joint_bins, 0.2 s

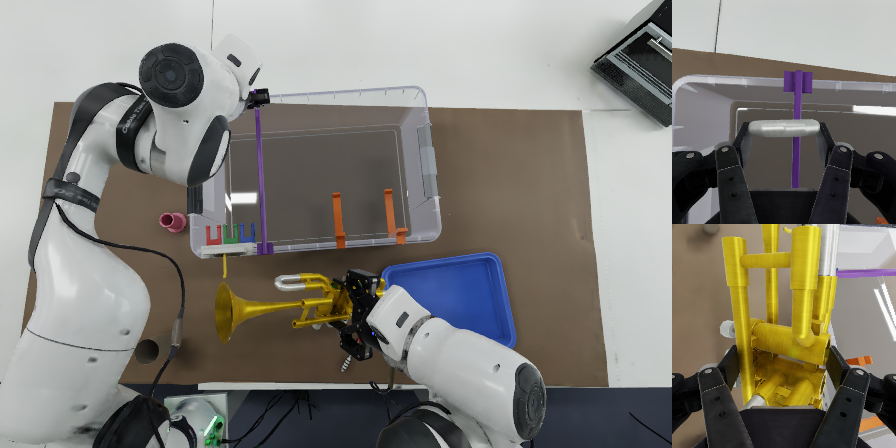R joints 14 -22 24 -136 46 142 -79, 394 -2 283, 20 58 -79, 98 -8 18, 77. L joints -20 36 -1 -61 11 120 -28, 804 203 249, 40 5 -92, 12 -99 0, 59. Camera 460 4 891, 13 -1 -99, 1 -100 1

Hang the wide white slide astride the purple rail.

128 128 128 128 127 128 129 104 127 128 129 128 128 128 127 55
